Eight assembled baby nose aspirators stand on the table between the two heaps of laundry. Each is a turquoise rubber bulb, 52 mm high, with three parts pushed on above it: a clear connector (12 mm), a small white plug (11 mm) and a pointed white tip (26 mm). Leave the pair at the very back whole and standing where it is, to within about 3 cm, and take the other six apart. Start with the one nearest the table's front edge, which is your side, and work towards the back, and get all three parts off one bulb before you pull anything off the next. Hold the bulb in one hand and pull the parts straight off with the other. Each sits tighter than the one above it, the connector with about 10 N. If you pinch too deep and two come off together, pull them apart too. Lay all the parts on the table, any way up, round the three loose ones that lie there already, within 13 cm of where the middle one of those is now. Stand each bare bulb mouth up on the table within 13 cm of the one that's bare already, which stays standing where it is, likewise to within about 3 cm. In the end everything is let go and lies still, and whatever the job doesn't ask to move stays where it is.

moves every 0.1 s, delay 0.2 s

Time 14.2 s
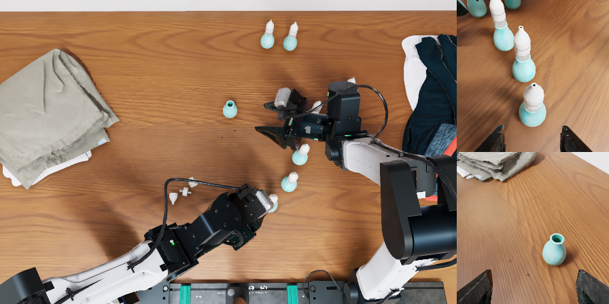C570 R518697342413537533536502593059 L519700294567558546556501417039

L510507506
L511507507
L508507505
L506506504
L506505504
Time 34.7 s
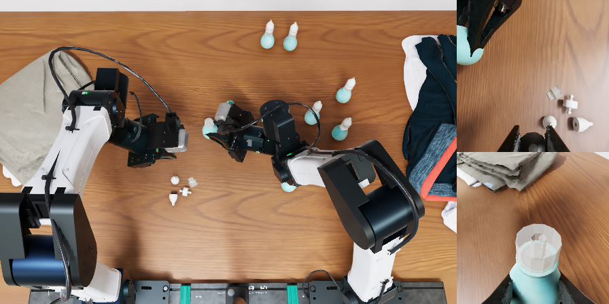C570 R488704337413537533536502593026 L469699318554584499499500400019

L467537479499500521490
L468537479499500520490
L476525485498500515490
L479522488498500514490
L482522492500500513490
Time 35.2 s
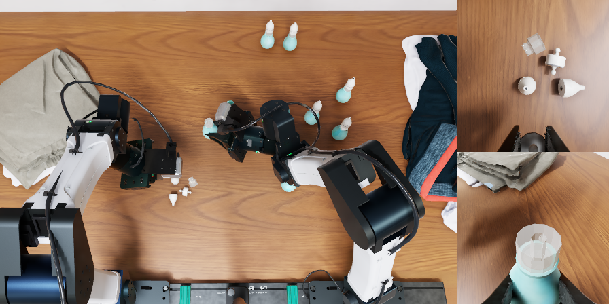C570 R488704337413537533536502593026 L460712309535594499498500400019

L483524489499500513490
L485521489498500512490
L487517491498499510490
L489512494498499508490
L491511495498499507490
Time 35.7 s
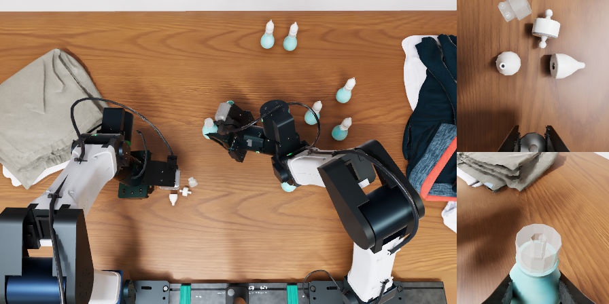C570 R488704337413537533536502593026 L456718307525597501497502400019

L493512497498499506490
L494514496498499505490
L494515495497499505490
L494517494496499505490
L494515494495499505490
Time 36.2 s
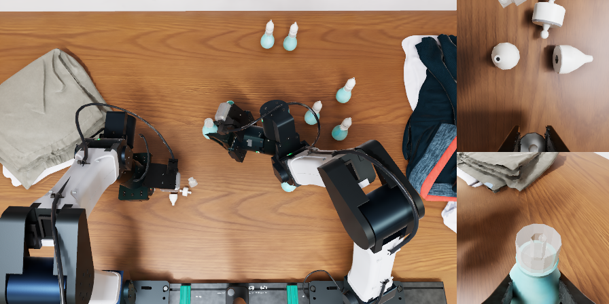C570 R488704337413537533536502593026 L455720307522598503498504400019

L494513493495499504490
L495511493495499504490
L495510494495499504490
L495510494496499504490
L495510494496499503490
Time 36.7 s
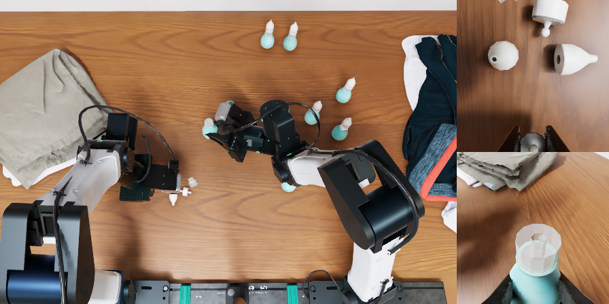C570 R488704337413537533536502593026 L455722307520598503498503400019

L495508495497500503490
L497505497
L498502499
hold
hold
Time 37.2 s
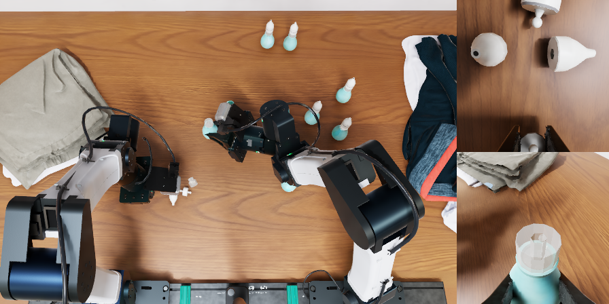C570 R488704337413537533536502593026 L454724306517598500498500400019

hold
hold
L501500500500500499521
L500500500500500499521
L500500500500500499514
hold
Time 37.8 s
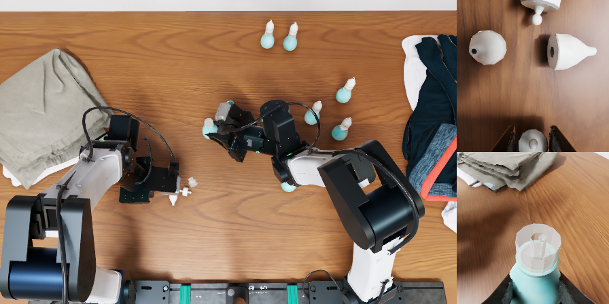C570 R488704337413537533536502593026 L454724306517599500498500400038

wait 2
L498488500500500497500
L496476500500500494500
L497459512501500487500
L500444531506500482500
L511442548509501477500
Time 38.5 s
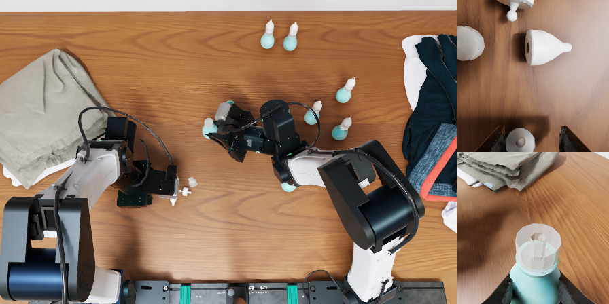C570 R488704337413537533536502593026 L453721302522597492500492400038

L521448552508502474500
L528461549506502475500
L530469543504501476500
L527473536503500479500
L530475535503500479500
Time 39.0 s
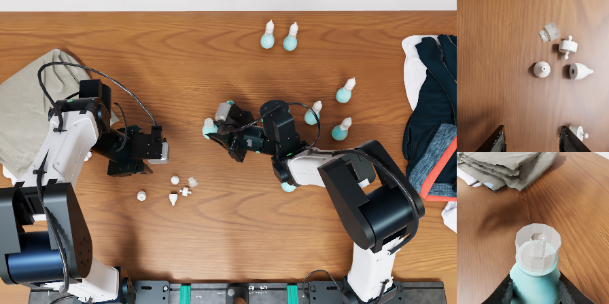C570 R488704337413537533536502593026 L459705319547588496499496400038

L533476535503500479500
L533477532503500481500
L538478528502500480500
L541479527501500479500
L540481525500499480500
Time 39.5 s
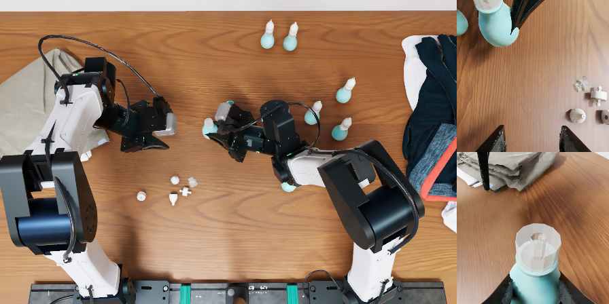C570 R488704337413537533536502593026 L469700331566575498498498400038

L538483519500499482500
L534483514501498485500
L530484510500498487500
L525487506498499489500
L521490502497499490500
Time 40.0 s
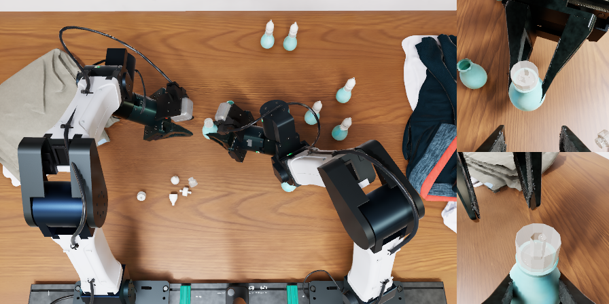C570 R488704337413537533536502593026 L482697337579561499498500400038

L514493502498499493500
L512494500498499495500
L512496498497499497500
L513496498498500497500
L514496498498500498500
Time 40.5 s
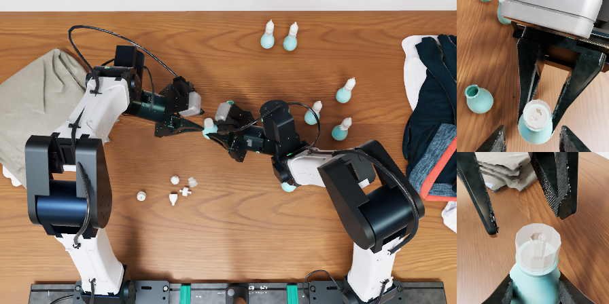C570 R488704337413537533536502593026 L487695338583556499499500400038

L513495498
L510495498
L507495498
L504494499
L504494498
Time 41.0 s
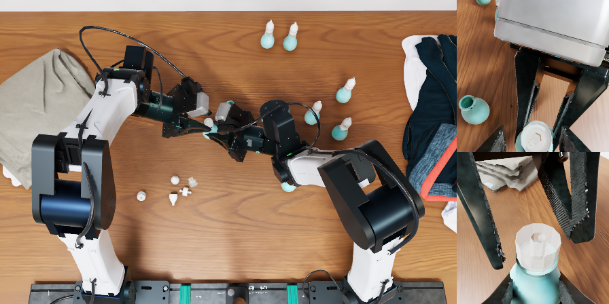C570 R488704337413537533536502593026 L491696338583556498499499400038

L504494498
L503494498
L503494499
L502494499
L501495500
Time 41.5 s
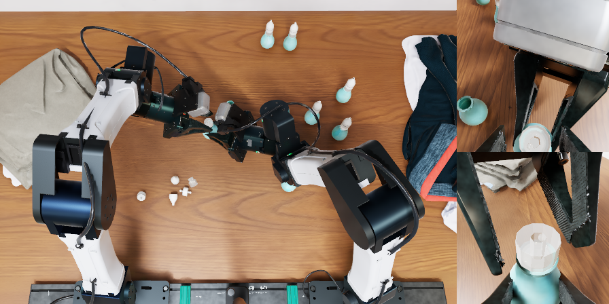C570 R488704337413537533536502593026 L491696338583555498499497400038

L501495500
L500496500
L500496500
L500497500
hold
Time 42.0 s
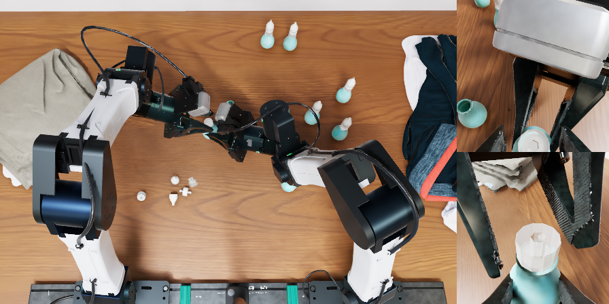C570 R488704337413537533536502593026 L492695338584555498499497400038

hold
hold
hold
L500500500500500500471
L500500500500500500471
L500500500500500500487
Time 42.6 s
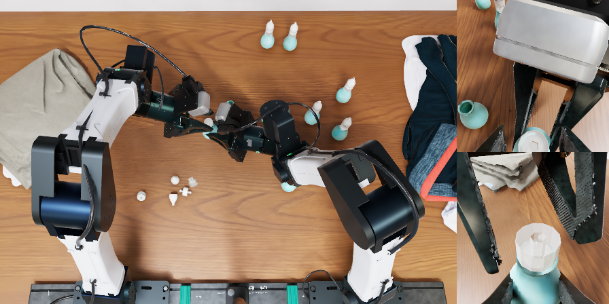C570 R488704337413537533536502593026 L492694338584554498499498400023

L500500500500500500492
L500500500500500500492
L500500500500500500492
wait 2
R502506500500500498490 L499495501
R504512499499500495490 L498490501501500502490
R505517498498500494490 L496481503502500503490
R506520498498500493490 L495471505504500505490
R507520502498502492490 L495462509507500504490
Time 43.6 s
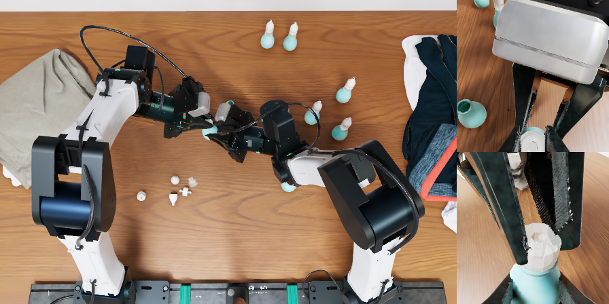C570 R487705336413538530534503594026 L491695336582557496499495400018

R509521505498504492490 L495457512509500502490
R512524505497505492490 L497454512510500500490
R513527504496506491490 L499456512511501497490
R515529504495507491490 L499456512511500497490
R511518505498505495490 L497464512510500498490
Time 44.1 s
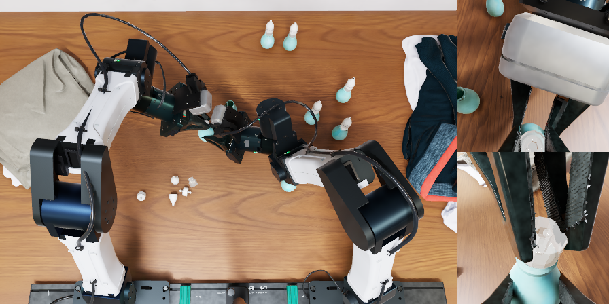C570 R487707335414542529532502595026 L490690336577563495499493400018

R506506504501502498490 L495480509505500500490
R504505503 L493487508503500501490
R504505502 L492487509504500501490
R503504502 L492488510504500502490
R502502501 L492491510504499502490
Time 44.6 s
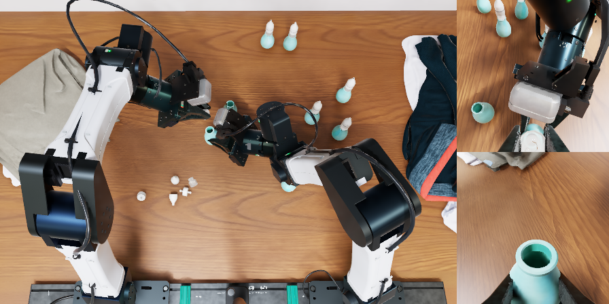C570 R489711336416546531536502593026 L490680337579562498498499400018

L492494510504499502490
L492497509503499502490
L492497509503499502490
L493497509503499502490
L493497508503499502490
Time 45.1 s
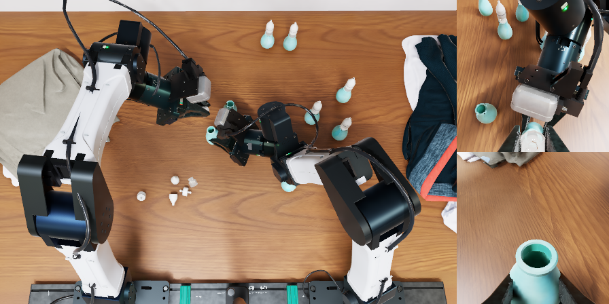C570 R490711336417546531536502593026 L490679337578562498498500400018

L494499507
L496501504
L498502502
L500503501
L500503500
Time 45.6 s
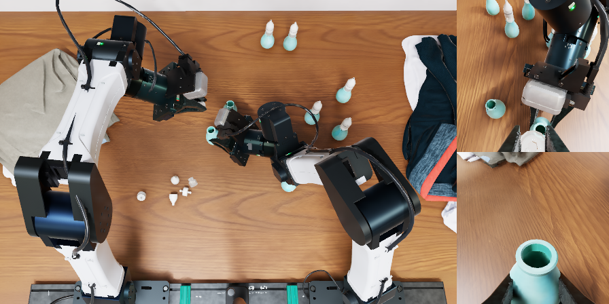C570 R490711336417546531536502593026 L488677339577563501499503400018

L500503500
L500503500
L500503500
L500502500
hold
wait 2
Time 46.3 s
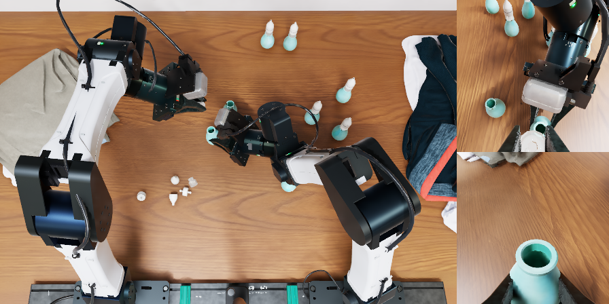C570 R490711336417546531536502593026 L488678339577563501499503400018

hold
R493501503500505501490 L491503498
R486502507501509502490 L482506495500500501490
R482505508499513502490 L476514487500500502490
R478506505498514502490 L475523478500501503490
R479503506498514502490 L478525472500502504490
R482501510498514502490 L480521471503502504490
R483499514499515503490 L481518471505502505490
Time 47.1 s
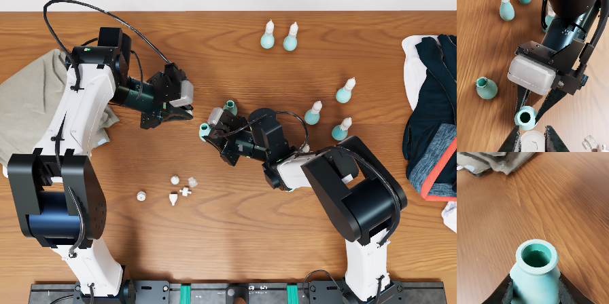C570 R484712339420542542547500588026 L479686334576565498500496400018

R481495518501515504490 L481521469504502505490
R484491516502512503490 L486515477503502504490
R488491518503511503490 L486517477503502504490
R490491522503512504490 L485520475504502504490
R490493524503513504490 L483525469503501505490
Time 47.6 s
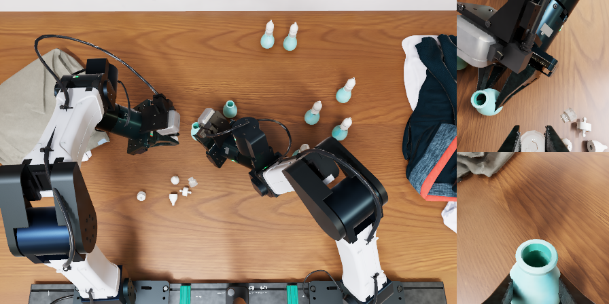C570 R480715342426542553559501581026 L472694326573568498500498400018

R491492518503510504490 L488518476503502504490
R493493517503510504490 L488519477503502504490
R495495518503510504490 L487523477503502505490
R496497519503511504490 L485528472502501505490
R496496515503509503490 L489521477502501504490
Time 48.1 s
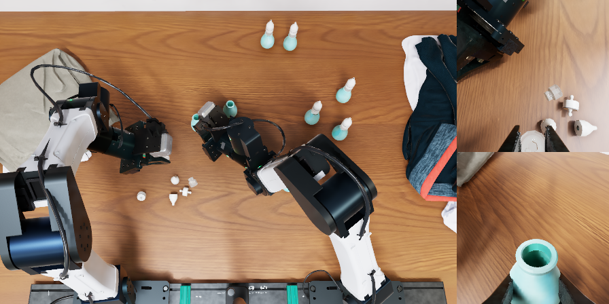C570 R480716348433539563568501573026 L466704317570571498500498400018

R494497511503508503490 L491519480502502504490
R493496508504507504490 L493518484503502504490
R492498507503507503490 L494519484502501504490
R492499505502506503490 L495517485501501503490
R492497505502505503490 L496514486
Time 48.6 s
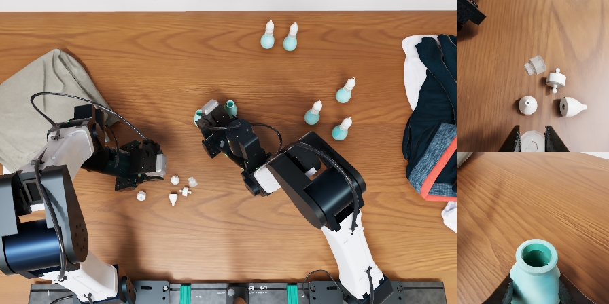C570 R482719351438537570575500566026 L462714311567574499499499400018

R491494505502504503490 L498510488
R492495505502503502490 L499510490
R492497504502502502490 L500511491499501502490
R492498504 L500513491
R492500503 L501515490
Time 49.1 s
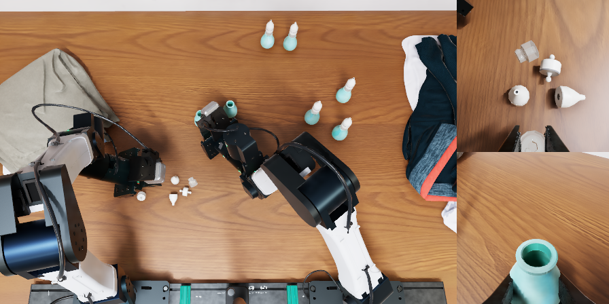C570 R482720352440535572577500563026 L461717310566575500499502400018

R492501503 L502515490
R492502502 L502513490
R492502502 L502509490
R493502501 L502506490
R493502501 L502505490
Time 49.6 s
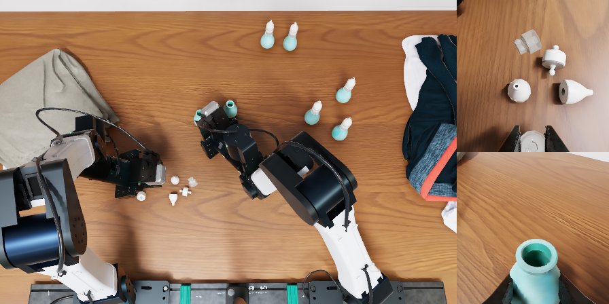C570 R482720352440533573577500563026 L460720309565576500498501400018

R493502501 L502505490
R493502501 L502505491
R493502501 L502503493
R494502500 L501502497
R495501499 L501501498
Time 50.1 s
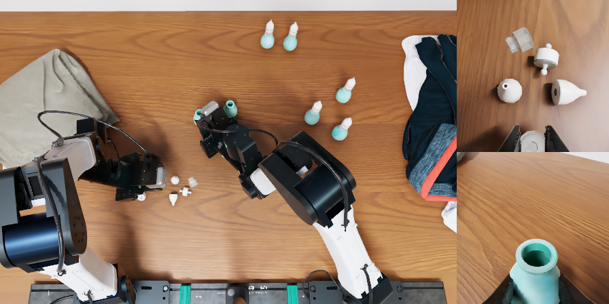C570 R481720353441533574578500563026 L461721307565576499498500400018

R497501499
R498501498
R498501498
R498501498
R498501498
R499501499
R499501499
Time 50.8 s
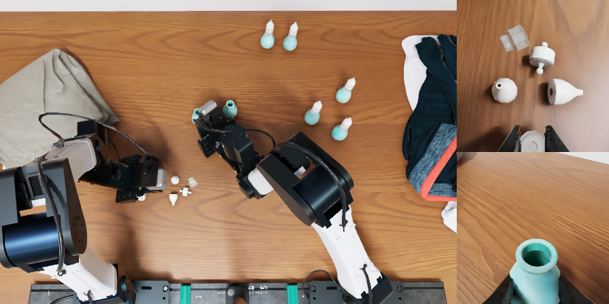C570 R480720353442533574579500562026 L461722307565576498498499400018

R499501499
R499501499
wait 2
R499501499499499500534 L500499501500500500521
R499501499499499500534 L500499500500500500521
R499498499500499501520 L500499501501500500514
R501492503
R501493503
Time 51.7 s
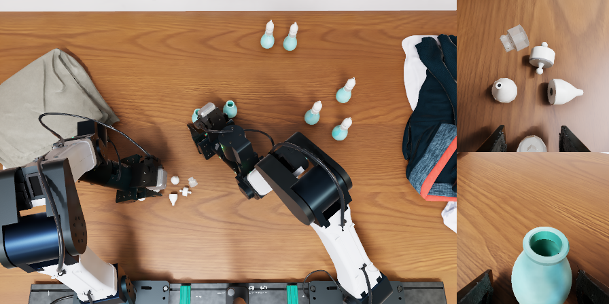C570 R480723352441536573578501563059 L461722307565576498498499400038

R501493503
R502493503 L498491500
R502494503 L496483500
R506484499 L498476503500502498500
R509474494 L499472510502503497500
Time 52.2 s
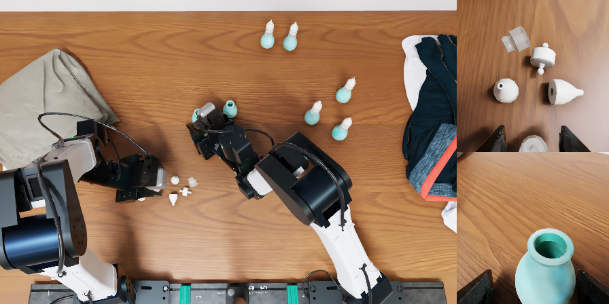C570 R479722352440535572577501563059 L461720306565576497498498400038

R513462487 L505473519505503496500
R515452485 L512473521505503494500
R515452484 L517474520504503493500
R518458481502500500500 L523475521503504493500
R521463478501499499500 L527476521502504492500
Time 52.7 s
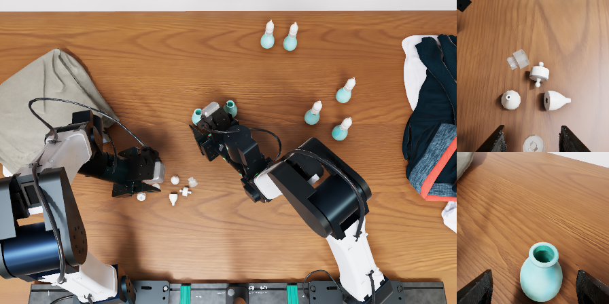C570 R483710347440534572577501563059 L463711309568573495495498400038

R522465477 L529477521501503492500
R523465475501498500500 L530479520499502492500
R525467475501498500500 L531481519497502492500
R528470475501497499500 L531483519496502491500
R530473475501497499500 L530484519496502491500
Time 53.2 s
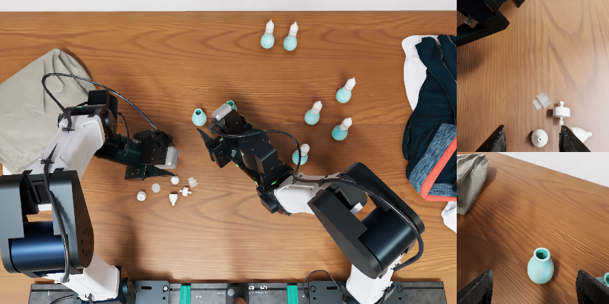C570 R490697338438534571576502565059 L473702315572569494488503401038

R531475474502497499500 L530484519496502492500
R531477473501496498500 L530484518496502492500
R533482472501496498500 L527486516496502493500
R534484473502495499500 L524488514495501493500
R534488472502495498500 L522490513496501494500
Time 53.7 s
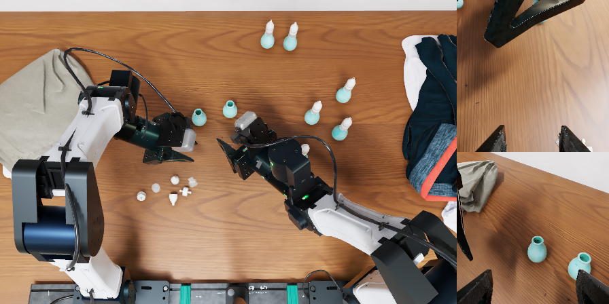C570 R502686328436535569574503567059 L484696321577563489483503401038

R534495471501494498500 L518491512496501494500
R535497471501494498500 L516492510496501495500
R535501471501493498500 L514494509497501496500
R534506471501492498500 L511496507497500497500
R532511472501491498500 L508498505497500497500
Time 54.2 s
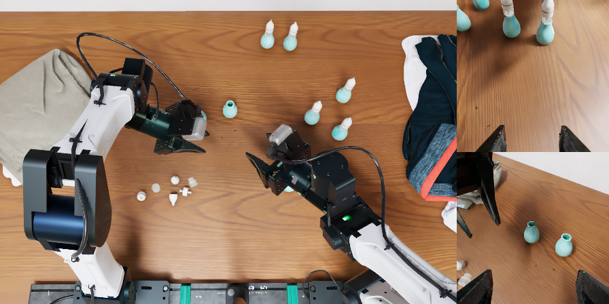C570 R518681318434535566572503570059 L489693325579559487482503402038

R531515471501490498500 L505500505497500498500
R529520472501489498500 L505500505497500498500
R527522473502488499500 L505500505497500498500
R525525474502487499500 L505500504497500498500
R522529475502486499500 L504500503
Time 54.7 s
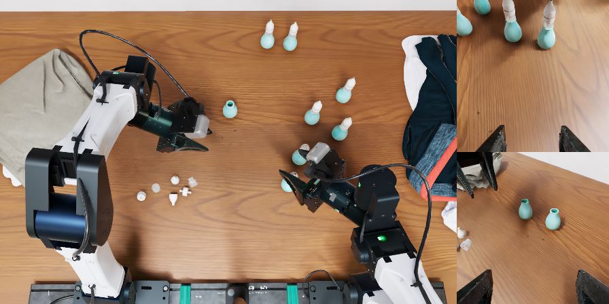C570 R534686310432536564569503572059 L490692325580559486482502402038

R519530476504485499500 L503500501
R517533477504485499500
R508521481505487500500
R503517486509487499500
R503516491509489499500
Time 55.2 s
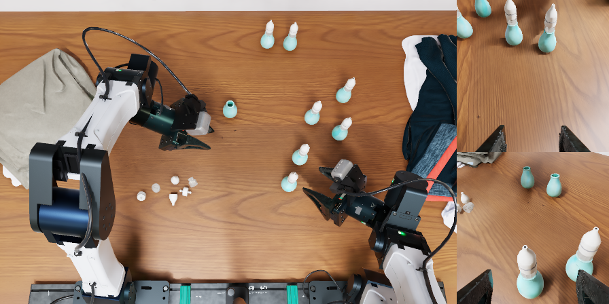C570 R545699304427540555563509577059 L491692326581557485482500402038

R506519493507491499500
R506515495507493499500
R505506500510494498500
R503504502509495498500
R500504502507496499500
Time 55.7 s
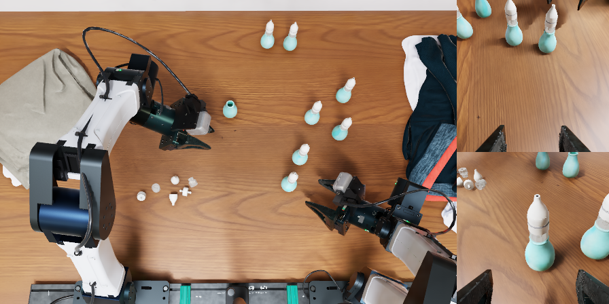C570 R547708301422539549556508583059 L491692326581557485482500402038

R500504503506497499500
R499504502504497500500
R498505500502497501500
R498505501502497501500
R499502502503498501500
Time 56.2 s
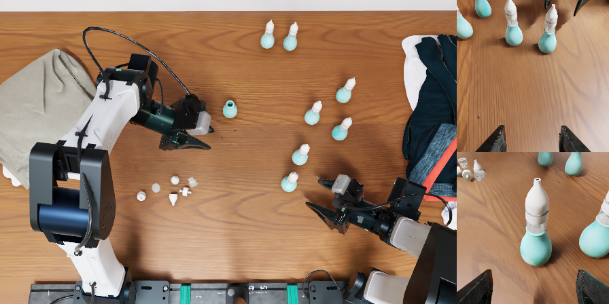C570 R547711301421538548553504584059 L491692326581557485482500402038

R499499502503498501500
R498497500503498501500
R498496500503499501500
R499496500503499501500
R498497499
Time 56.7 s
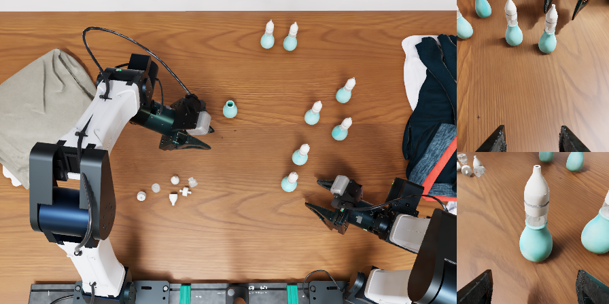C570 R548713302421538548553503585059 L491692326581557485482500402038

R498498498
R498498498
R499499499
hold
hold
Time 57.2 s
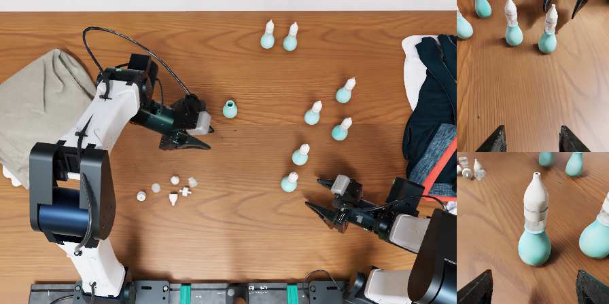C570 R547712302420536548552502585059 L491692326581557485482500402038

hold
R492507504
R484514509
R477520507492501503500
R479525502483504505500
R485523503482506504500
